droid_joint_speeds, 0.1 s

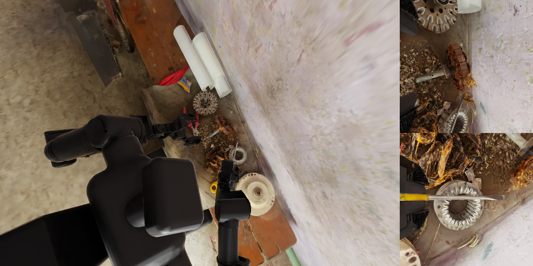R joints -18 -33 55 -126 -41 72 -29, 326 -25 36, 47 29 -84, 77 -59 23, 9. L joints 58 14 4 -143 10 25 -2, 263 221 106, 80 -15 -59, -18 -98 1, 82. Camera 164 18 1130, 8 17 -98, 90 -43 0

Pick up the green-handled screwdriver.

[-0.01, 0.00, 0.00, 0.01, -0.01, -0.02, 0.00, 1.00, 0.00, 0.00, 0.00, 0.00, 0.00, 0.00, 0.00, 0.00]
